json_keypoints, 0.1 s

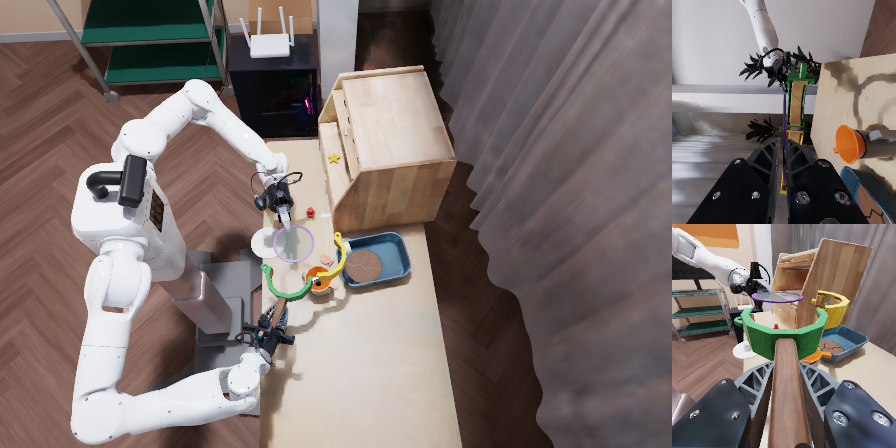R 352 -219 201, 31 88 -36, 94 -33 0, 24. L 391 19 241, 19 -98 -1, -3 0 -100, 3. Camera 472 -586 1431, 5 46 -89, 100 -9 1
{"right": {"points": [314.6, -324.2, 243.9, 331.1, -211.3, 200.8, 372.5, -225.9, 200.6]}, "left": {"points": [368.8, 137.3, 241.6, 391.0, 19.4, 229.2, 391.6, 19.4, 252.5]}}

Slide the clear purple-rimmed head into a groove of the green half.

{"right": {"points": [314.6, -324.2, 243.8, 342.4, -215.2, 200.7, 361.3, -221.9, 200.6]}, "left": {"points": [390.9, 105.5, 244.0, 401.9, -13.2, 226.5, 401.4, -14.4, 246.5]}}
